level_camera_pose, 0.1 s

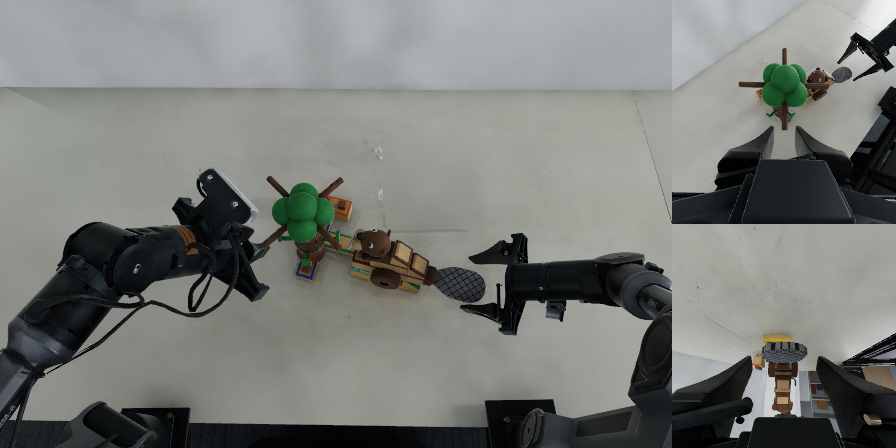R 230 765 239, -68 70 19, -27 0 -96, 81. L -114 596 244, 43 81 40, 67 0 -74, 25. Camera 849, 0 91 42, 100 0 0
R558691310432570519473500404081 L471649311543581540567500426025

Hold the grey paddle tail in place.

R555695310432571519473500404080
